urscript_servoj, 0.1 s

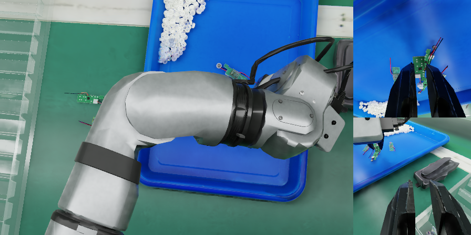R joints -24 -41 7 24 30 -4 69, 308 -143 80, 39 88 -27, 91 -41 -2, 17. L joints -98 20 -97 11 -17 66 -68, 286 38 46, 0 20 -98, -98 18 4, 12. Camera 143 50 711, 13 14 -98, 36 -93 -8
servoj([-0.4120, -0.7093, 0.1173, 0.4274, 0.5276, -0.0774, 1.2016]) # right
rq_move(200) # right
servoj([-1.7086, 0.3539, -1.6929, 0.1981, -0.2947, 1.1506, -1.1816]) # left
rq_move(217) # left

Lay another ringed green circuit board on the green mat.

rq_move(203) # right
servoj([-1.7796, 0.4878, -1.7685, -0.0519, -0.2017, 0.8981, -1.1537]) # left
rq_move(255) # left
